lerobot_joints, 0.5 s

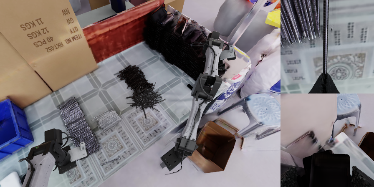R joints -54 143 147 -70 42 68, 231 -788 165, -38 -63 -68, -77 62 -14, 66. L joints -14 95 66 -63 0 82, 270 207 66, -3 2 -100, -99 12 3, 3. Camera 9 -16 861, 42 -30 -86, -57 -82 0
{"right_j1.pos": -54.2, "right_j2.pos": 143.4, "right_j3.pos": 147.4, "right_j4.pos": -70.2, "right_j5.pos": 42.5, "right_j6.pos": 68.4, "right_grip.pos": 70, "left_j1.pos": -14.4, "left_j2.pos": 94.8, "left_j3.pos": 65.8, "left_j4.pos": -62.5, "left_j5.pos": -0.4, "left_j6.pos": 81.8, "left_grip.pos": 3}

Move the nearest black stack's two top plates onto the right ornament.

{"right_j1.pos": -54.1, "right_j2.pos": 143.8, "right_j3.pos": 147.3, "right_j4.pos": -72.4, "right_j5.pos": 42.5, "right_j6.pos": 68.6, "right_grip.pos": 72, "left_j1.pos": -14.4, "left_j2.pos": 93.2, "left_j3.pos": 67.4, "left_j4.pos": -64.5, "left_j5.pos": 0.0, "left_j6.pos": 81.0, "left_grip.pos": 0}
